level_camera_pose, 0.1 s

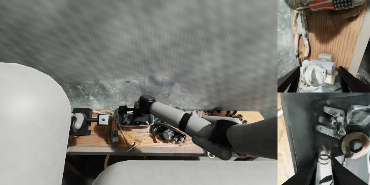R -15 650 408, -19 98 -2, 4 3 100, 21. L -228 530 327, -1 91 42, 3 42 -91, 59. Base. Camera 671, -1 71 70, 100 1 0
R496663352481598498504503600021 L443633332499591542503542409059 B500500500

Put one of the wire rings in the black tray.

R496662352481598499504502600036 L443633332499591542503542409060
